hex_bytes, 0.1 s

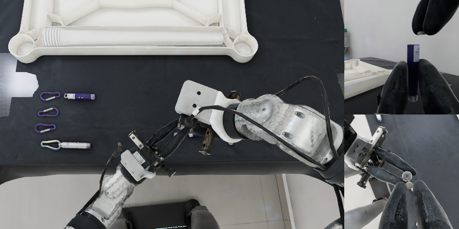R 49 542 132, -54 82 17, 31 1 95, 7. L 28 587 132, 70 -35 62, 66 -1 -75, 12. Camera 719, 3 96 26, 100 -3 0

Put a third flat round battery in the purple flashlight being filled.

800802810800800800F51800800800800800800FFF
